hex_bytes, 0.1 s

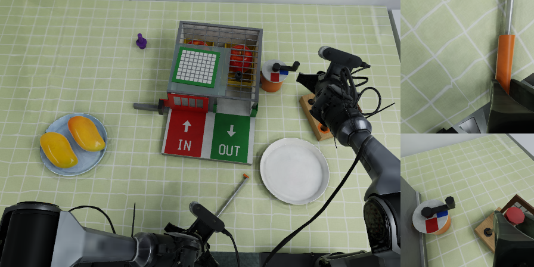R 317 696 433, 30 67 68, 92 -1 -40, 19. L -13 833 52, 11 98 13, 77 0 -63, 16. Camera 850, 0 92 38, 100 0 0

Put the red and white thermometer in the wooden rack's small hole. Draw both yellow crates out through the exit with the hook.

7E97FF817800800800F55800800800800800800FFF
